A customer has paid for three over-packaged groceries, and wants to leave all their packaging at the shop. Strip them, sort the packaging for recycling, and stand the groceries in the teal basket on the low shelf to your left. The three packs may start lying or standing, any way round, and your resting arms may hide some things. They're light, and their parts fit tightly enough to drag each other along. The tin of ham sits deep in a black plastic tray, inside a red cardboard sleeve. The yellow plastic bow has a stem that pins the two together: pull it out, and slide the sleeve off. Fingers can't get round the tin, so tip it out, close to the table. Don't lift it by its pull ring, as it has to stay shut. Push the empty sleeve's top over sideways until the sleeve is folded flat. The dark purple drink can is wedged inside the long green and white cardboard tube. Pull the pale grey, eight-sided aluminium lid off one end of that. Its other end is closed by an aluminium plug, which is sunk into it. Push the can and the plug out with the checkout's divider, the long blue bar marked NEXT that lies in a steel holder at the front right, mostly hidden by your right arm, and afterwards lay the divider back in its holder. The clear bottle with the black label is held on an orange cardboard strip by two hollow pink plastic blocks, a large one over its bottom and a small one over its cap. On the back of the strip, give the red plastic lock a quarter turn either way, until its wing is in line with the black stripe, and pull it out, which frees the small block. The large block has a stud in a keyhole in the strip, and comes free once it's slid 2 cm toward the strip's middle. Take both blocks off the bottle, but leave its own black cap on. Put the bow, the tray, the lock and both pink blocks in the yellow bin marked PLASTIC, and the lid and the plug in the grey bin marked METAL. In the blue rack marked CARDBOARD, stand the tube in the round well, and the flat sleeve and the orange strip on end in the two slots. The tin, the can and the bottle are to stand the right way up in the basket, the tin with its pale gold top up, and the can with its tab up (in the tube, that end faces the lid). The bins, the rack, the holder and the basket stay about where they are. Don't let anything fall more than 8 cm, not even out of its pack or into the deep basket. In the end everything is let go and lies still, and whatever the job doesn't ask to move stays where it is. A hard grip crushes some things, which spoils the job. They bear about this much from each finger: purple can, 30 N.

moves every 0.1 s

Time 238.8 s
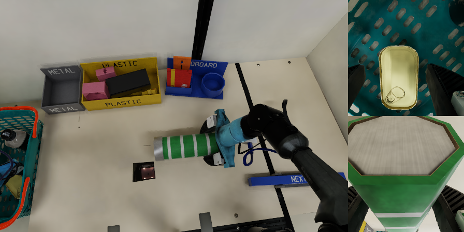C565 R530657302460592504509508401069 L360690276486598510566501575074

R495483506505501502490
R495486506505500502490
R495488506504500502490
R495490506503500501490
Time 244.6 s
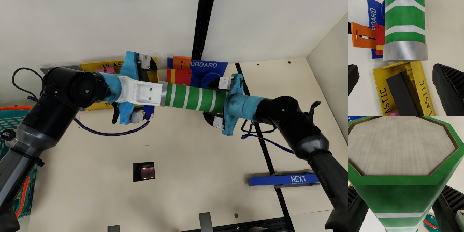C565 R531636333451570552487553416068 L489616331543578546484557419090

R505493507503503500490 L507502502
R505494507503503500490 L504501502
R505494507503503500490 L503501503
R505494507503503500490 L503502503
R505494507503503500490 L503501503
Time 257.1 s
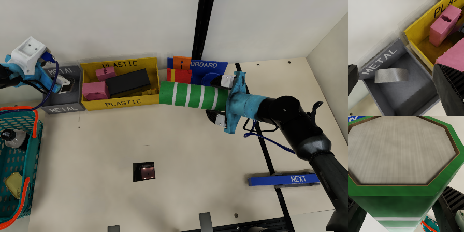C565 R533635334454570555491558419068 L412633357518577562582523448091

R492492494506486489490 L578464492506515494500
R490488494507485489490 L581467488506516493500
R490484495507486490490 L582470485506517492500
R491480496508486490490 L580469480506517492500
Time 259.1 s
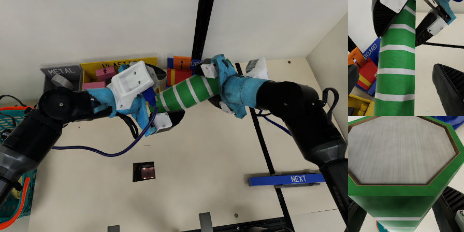C565 R524613333454568557548573452068 L503603319576550541539515409091

R498491498
R498492498
R498492498
R497492498
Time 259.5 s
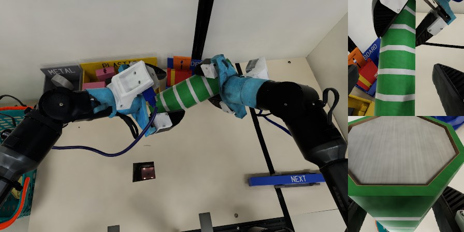C565 R524613333454568557548573452068 L503603319576550541539515409091

R497491498
R497492498
R497492498
R497492498
R497492498
R497492498
R498493499
R498494499
R498496499
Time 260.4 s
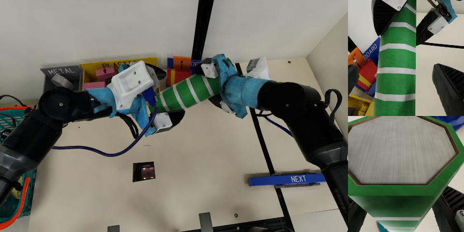C565 R524612332454567558548574453068 L503603319576550541539515409091

R499496500
R499497500
R499497500
R499497500
R499497500
R498497500
R499497500
R499497500
R499498500
hold
L506505505
L513510511501501499500
L520514514
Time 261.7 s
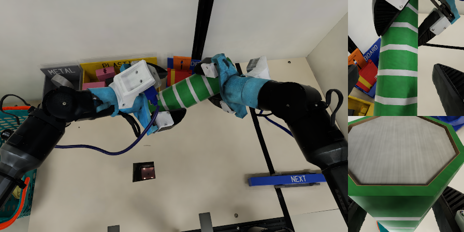C565 R523611332453567558548574453068 L505604321577549541539515409091

L524517515501502499500
L519512510
L517510509
L517508508500501499500
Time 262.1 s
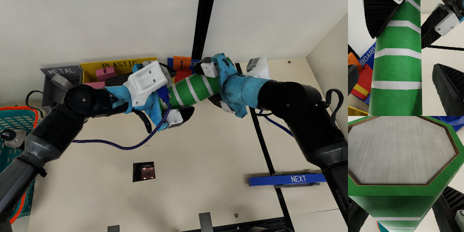C565 R523611333453567558548574453068 L510608324578548541538516409091

L517508508
L515508506500501499500
L512507505
L511506504
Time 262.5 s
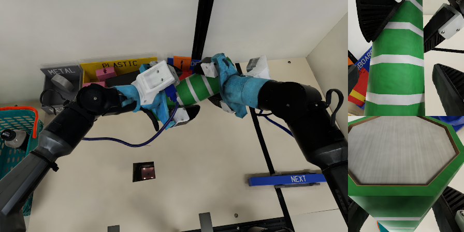C565 R523611332453567558548574453068 L514611326578547541538515409091

L511505504501502499500
L511505504
L511506504
L509505503
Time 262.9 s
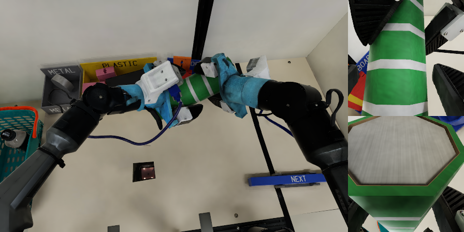C565 R523611332453567558548574453068 L516612328579546540537516409091

L507503501
L505502500
L504502500500500500460
L504502501499500500460
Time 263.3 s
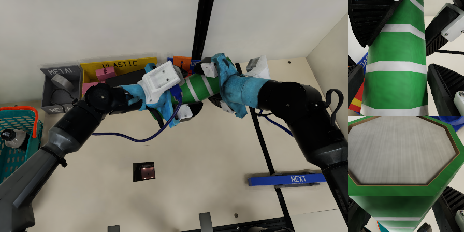C565 R523611333453567558548574453068 L517612328579546540537516409073

L504502500499501500460
L503502500499501500460
L503503500499501500460
L503503500499501500460
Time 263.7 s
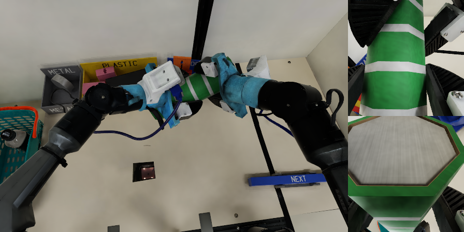C565 R523611333453567558548574453068 L517612328579546540537516409068

L503503500
L503503500
L503503500
L503503500
L502503500
L501502500
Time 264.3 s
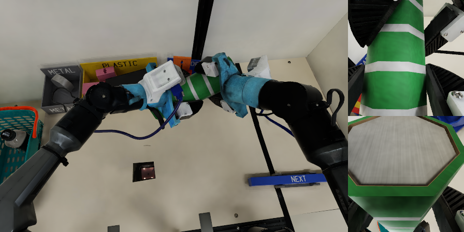C565 R524611333454567559548574453068 L517612328579546540537516408068

L501502499
L501502499
L501502499
L501502500
L501502500
L501502499
L501502499
L501502499
L501502499
L501502499
L501502500
L501502500
L501502500
L501502499
L501502500
L501502500
L501502499
L501502500
L501502500
R500500500500500500524 L501502499
R500500499500500500524 L501502500
R500500500500500500520 L501502500
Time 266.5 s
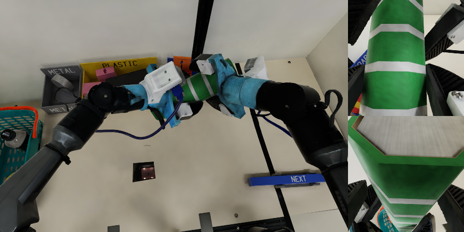C565 R521610331452566557549575455089 L518614328579547539536515408068

R507501503500502500505 L500496499
R509501506500503500500 L500493498
R510501506500504500500 L500492498
R510501506500504500500 L500493498
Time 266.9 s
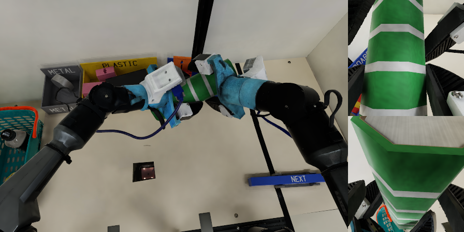C565 R521610331451566557549574455091 L518614328579548539537514408068

R510502506499504500500 L494501506
R510502505499504500500 L488510513
R510502506499504500500 L482518520
R510501506500504500500 L478523525
